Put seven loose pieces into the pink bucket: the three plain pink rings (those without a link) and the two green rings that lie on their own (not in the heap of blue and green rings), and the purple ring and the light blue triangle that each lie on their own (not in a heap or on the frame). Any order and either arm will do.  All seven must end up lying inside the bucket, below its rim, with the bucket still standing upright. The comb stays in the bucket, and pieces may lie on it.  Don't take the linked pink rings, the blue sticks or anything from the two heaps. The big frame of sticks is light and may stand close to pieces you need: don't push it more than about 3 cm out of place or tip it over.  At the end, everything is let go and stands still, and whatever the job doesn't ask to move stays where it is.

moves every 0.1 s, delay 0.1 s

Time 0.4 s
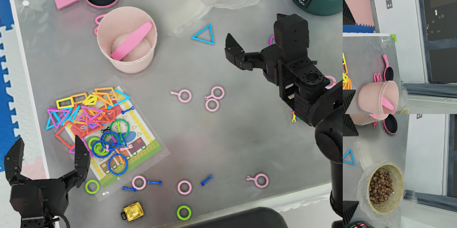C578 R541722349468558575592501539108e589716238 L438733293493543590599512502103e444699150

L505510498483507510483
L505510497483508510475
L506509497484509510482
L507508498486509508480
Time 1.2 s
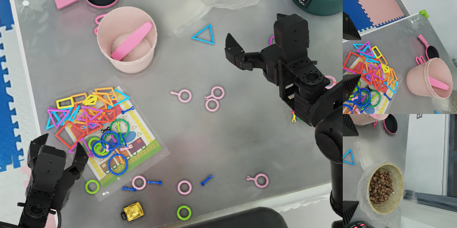C578 R541722349468558575592501539108e589716238 L441743289495575566592530474061e421704172

L503502499496503502500
L502501499497503502500e488497511
L502502498497503501500e488496510
L498502499497501502500
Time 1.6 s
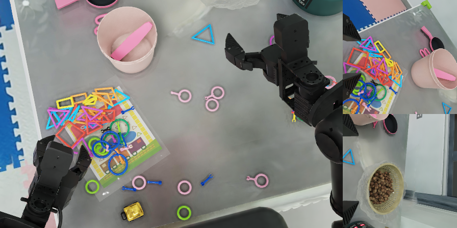C578 R541722349468558575592501539108e589716238 L443744287496578562590530468059e417704177

L499502499497501502500
L502502499497503501500
L501503498496503502500
L502505496495503502500
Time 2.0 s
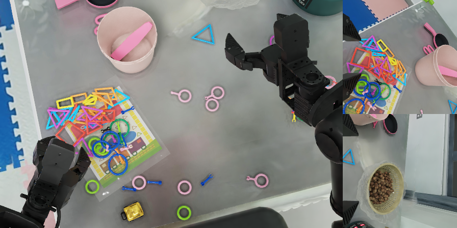C578 R541722349468558575592501539108e589716238 L444746286497581558588530463059e413702182

L499505496493503503500
L496506496491505505500e461472537
L496508494489507506500e462468542
L498510491487508505500e468469541
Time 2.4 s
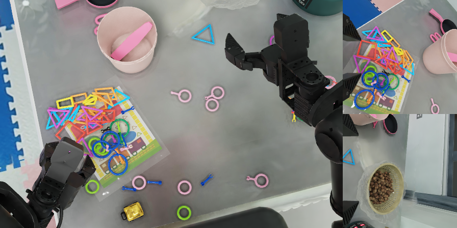C578 R541722349468558575592501539108e589716238 L446749282497588547583528453059e403695193

L500511490487509504500
L502511490488509504500
L503511488488509503500
L503511487488509503500e489476531
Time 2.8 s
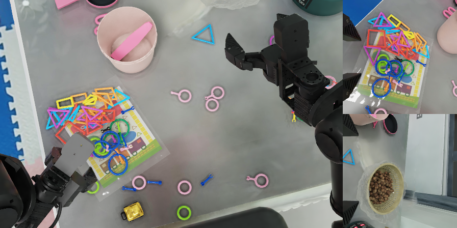C578 R541722349468558575592501539108e589716238 L448754277499595530575521437059e395685207

L504511486488510502500
L504512485487511502500
L505512483487511502500
L504513485488510501500
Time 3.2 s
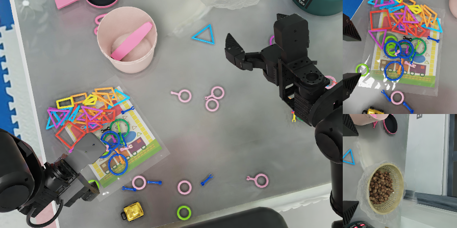C578 R541722349468558575592501539108e589716238 L450759269500599512564509424059e393678219

L503513487489509500500
L502513491493506500500
L502514494496504501500
L501512496e500492508
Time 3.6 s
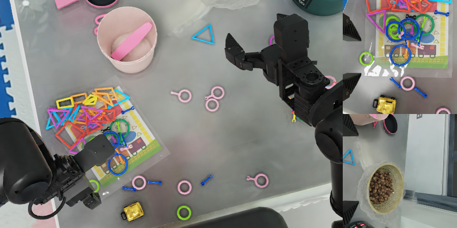C578 R541722349468558575592501539108e589716238 L451765265500600501557500418059e394675226

L500510499e498488507
L496505500
L498501500
hold
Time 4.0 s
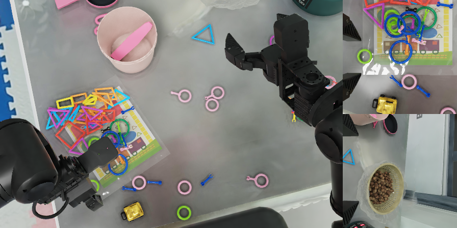C578 R541722349468558575592501539108e589716238 L452767265500600500556500417059e394673228

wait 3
L500503501
L501506501
L502508501
L502508499e500493506
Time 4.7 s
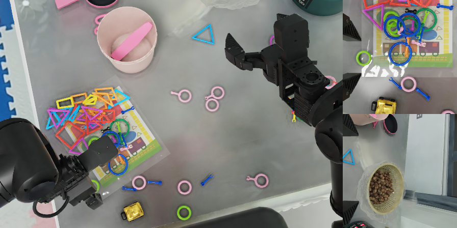C578 R541722349468558575592501539108e589716238 L452769266500600500556501417059e394673228

L502506499e499490507
L499505501
L501506502
L502508501
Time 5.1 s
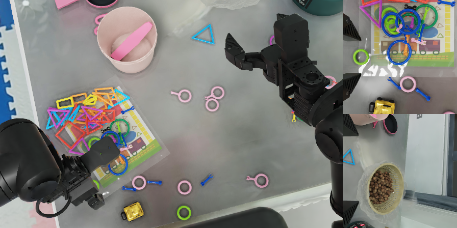C578 R541722349468558575592501539108e589716238 L452771266500600500556500417059e394671230

L502508500
L502506499e500493506
L502505499e500491507
L498505501
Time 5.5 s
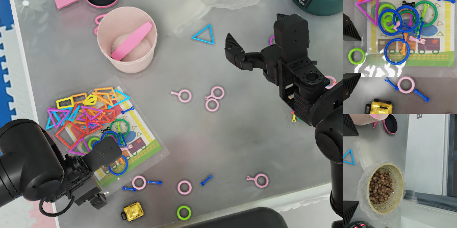C578 R541722349468558575592501539108e589716238 L453774266500600500556500417059e395671232

L499505500
L500504500
L501503500
L501504499
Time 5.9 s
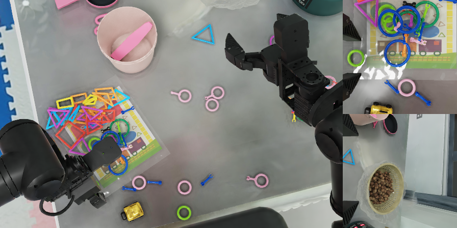C578 R541722349468558575592501539108e589716238 L453775266499600500556500417059e395670233

L501504499e500495504
L501504498e500494504
L499502500
L500502500
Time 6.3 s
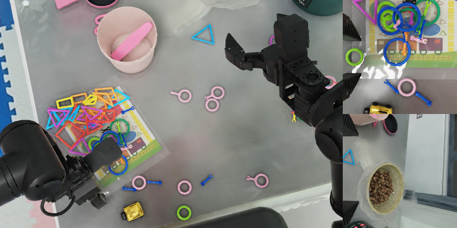C578 R541722349468558575592501539108e589716238 L453776266500600500556500417059e395669234

L501503501
L500503501
L500503499
L501504498
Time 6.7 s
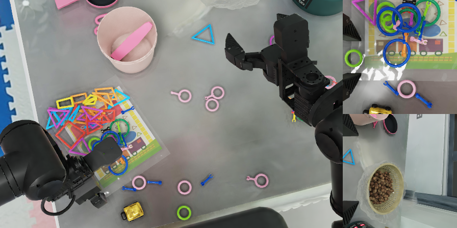C578 R541722349468558575592501539108e589716238 L453777266500600500556500417059e395669234

L501504499e500496503
L501504499e500496504
L499502501
L500500500
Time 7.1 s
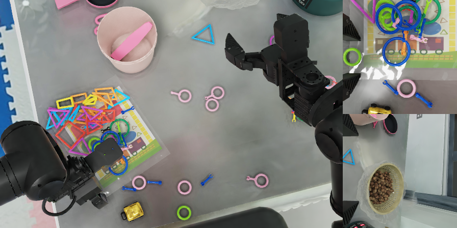C578 R541722349468558575592501539108e589716238 L453778266500600500556500417059e396668235

hold
hold
hold
L500499500500500500493
L500498500500500500493
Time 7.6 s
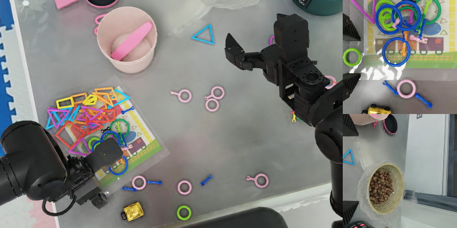C578 R541722349468558575592501539108e589716238 L453778266500600500556500417058e396668235

L500498500500500500460
L500498500500500500460
L500500499500500500460
L499501498500500500469
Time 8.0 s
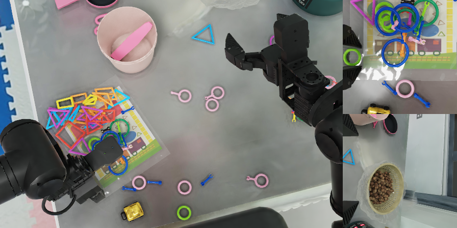C578 R541722349468558575592501539108e589716238 L453777267500600500556500417032e395668235

L499501498500500500469
L499502498499500500469
L500502498
L500501498
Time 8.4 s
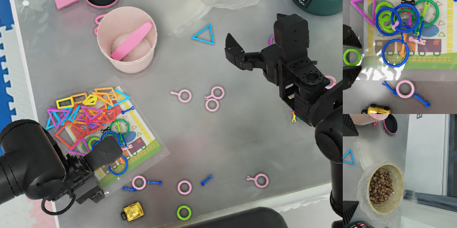C578 R541722349468558575592501539108e589716238 L453777267500600500556500417032e395668235

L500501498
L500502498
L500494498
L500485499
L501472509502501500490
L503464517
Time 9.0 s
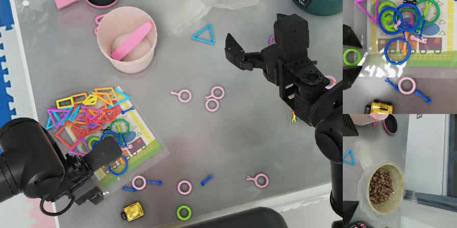C578 R541722349468558575592501539108e589716238 L453770267500600499556499417014e396665237

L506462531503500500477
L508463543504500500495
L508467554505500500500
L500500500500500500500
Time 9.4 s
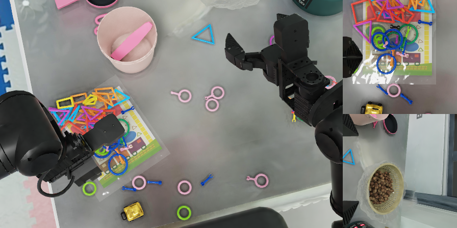C578 R541722349468558575592501539108e589716238 L457757280500600502556502417000e397661241

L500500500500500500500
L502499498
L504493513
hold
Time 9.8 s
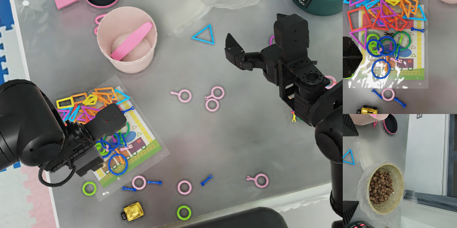C578 R541722349468558575592501539108e589716238 L457757280500600502556502417000e398660242

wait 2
L497503493500500500535
L495507486499500500535
L491515473498500500540
L489519465498500500533
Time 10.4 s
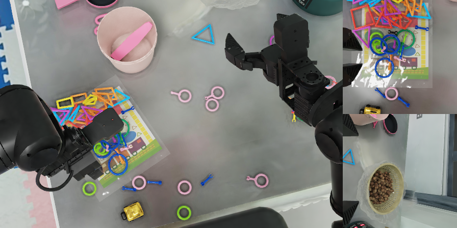C578 R541722349468558575592501539108e589716238 L454760276500600502556502417034e396660239

L491521466498500500522e490501481
L495521475499500500511e494500488
L496518486
L498515492
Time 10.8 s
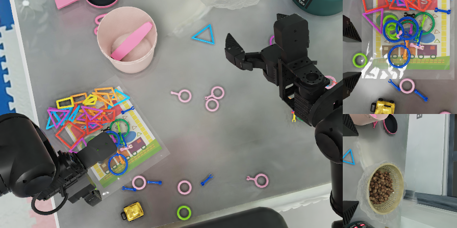C578 R541722349468558575592501539108e589716238 L451768266499600501556501417055e393661234

L500511496
L500509497
L501505499
L501503498
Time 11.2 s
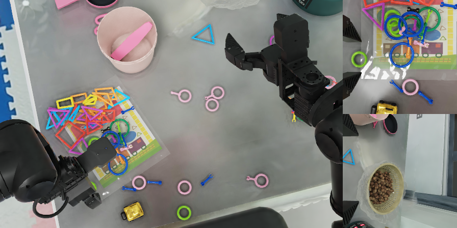C578 R541722349468558575592501539108e589716238 L450771265499600501556501417055e393663233

hold
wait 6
L501505499
L501510497
L501512497
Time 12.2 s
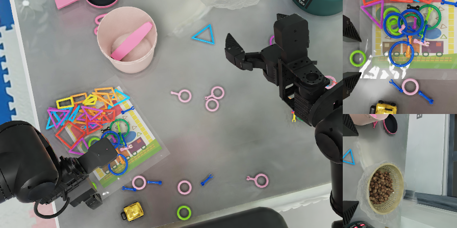C578 R541722349468558575592501539108e589716238 L451774265500600501556501417055e394664233

L500510498
L500507499
L500505499
L500503500499500500460
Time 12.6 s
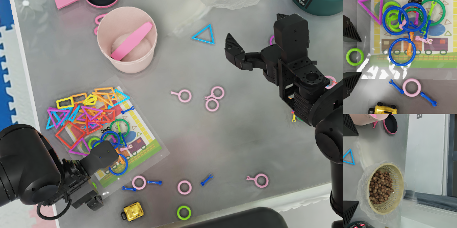C578 R541722349468558575592501539108e589716238 L451777264500600500556501417055e394665234

L500502500499500500460
L500501500500500500460
L500499499500500500470
L500499499500500500470
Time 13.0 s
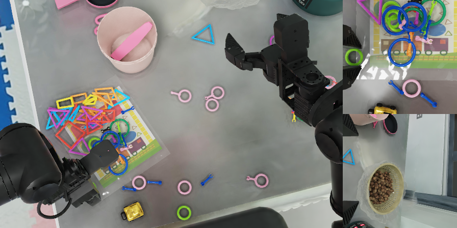C578 R541722349468558575592501539108e589716238 L451777265500600500556500417031e394665234

L500499499500500500470
L500491500
L500483501
L501471512
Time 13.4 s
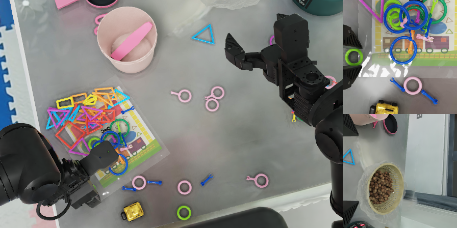C578 R541722349468558575592501539108e589716238 L451774264500600499557499418031e394664234

L503463518503500500490
L506461535505500500490
L509463544504500500490
L511467556505500500490
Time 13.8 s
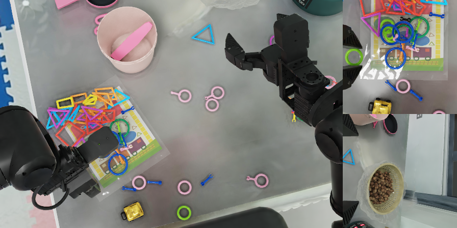C578 R541722349468558575592501539108e589716238 L454760274500600502557501418031e396658239

L511471561505500500490
L512475563505500500490
L512477565505500500490e524479533
L512478564504500500490e526478532
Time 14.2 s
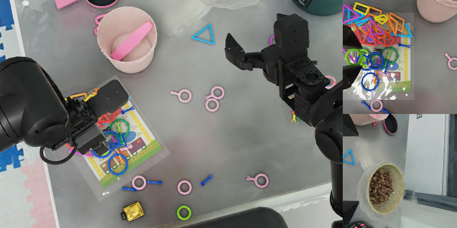C578 R541722349468558575592501539108e589716238 L461750298501600507556505417031e404652252

L510479564505499500490
L511481563504499500490
L512483563504499500490
L511486560504499500490
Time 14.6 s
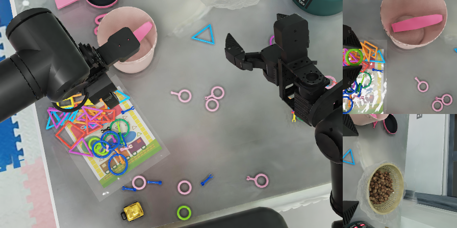C578 R541722349468558575592501539108e589716238 L467742323502599512556509418031e417646263

L509489554503499500490
L506493542503499501490
L504496533
L502498522
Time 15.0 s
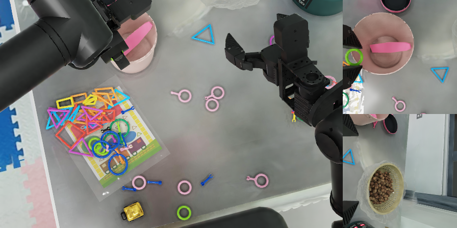C578 R541722349468558575592501539108e589716238 L471740341502599516556512418031e428644270

L501498517501500500490
L500499513
L500499510
L501499505
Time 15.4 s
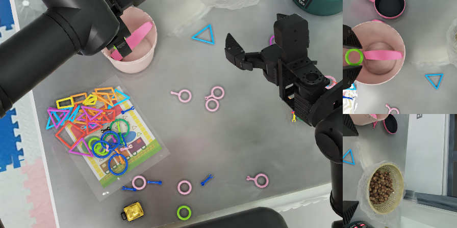C578 R541722349468558575592501539108e589716238 L472739346502599516556512418031e433644272

L500499502
hold
hold
L500507504
L500515507
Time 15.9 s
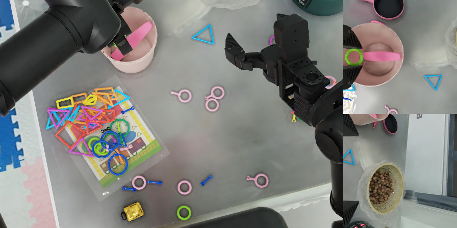C578 R541722349468558575592501539108e589716238 L472740348502599517556513418031e435646273

L500531509
L499541512
L499540507
L498533503e510528500
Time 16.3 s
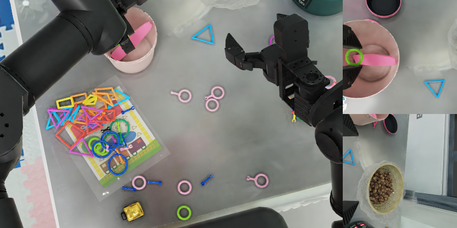C578 R541722349468558575592501539108e589716238 L472753352502599517556513418031e441653274

L499524502e505522498
L504519498
L503512500
L500509500
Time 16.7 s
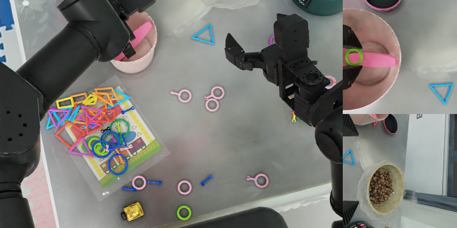C578 R541722349468558575592501539108e589716238 L472761352502599517556513418031e444660274

L500506500501500500514
L500504500501500500512
L501502500500500500510
hold
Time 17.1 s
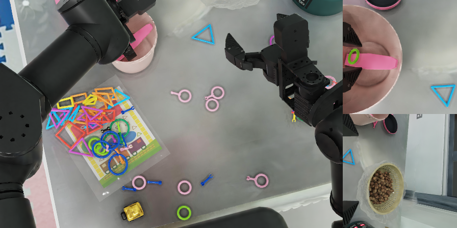C578 R541722349468558575592501539108e589716238 L472763352502598517556514419041e444661274

hold
hold
hold
hold
L500491499
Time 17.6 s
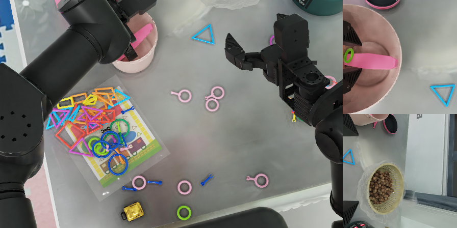C578 R541722349468558575592501539108e589716238 L472763352502598517556513419042e444660274

L500482499
L502465497500499500500
L503454494499499500500
L506453488499500499500
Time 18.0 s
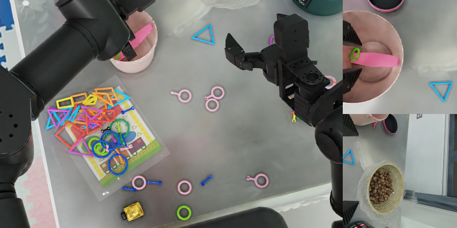C578 R541722349468558575592501539108e589716238 L472752350501599515557512419042e439655273

L506458480499500499500e479482494
L506470471498500500500e477491492
L510479467498500499500
L511491457498500499500
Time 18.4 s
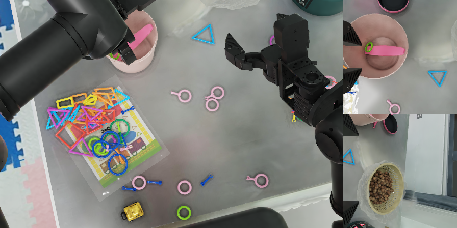C578 R541722349468558575592501539108e589716238 L474740338501599512558509419042e431651271

L509498450498499500500
L510504449497500499500
L511506454498500498500e483515488
L508508454498500499506e484512488
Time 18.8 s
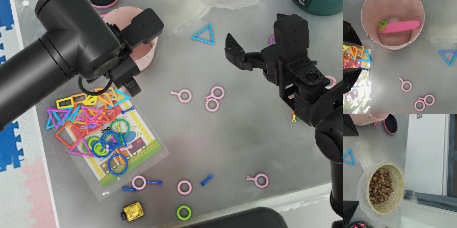C578 R541722349468558575592501539108e589716238 L477741318501600509560506420042e423657266

L504509455498499501506
L506513448497499500505
L506516443497499500500
L505521438497500500500e478497483
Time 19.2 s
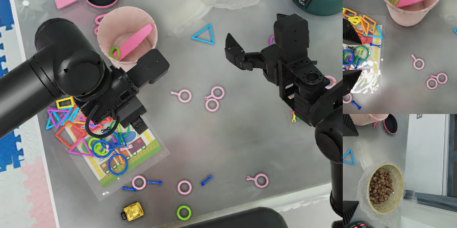C578 R541722349468558575592501539108e589716238 L479745298501600506561504421047e416661261

L506525435496500500500e481500484
L503528441497500501500
L504533448497500501500
L504532462497501500500
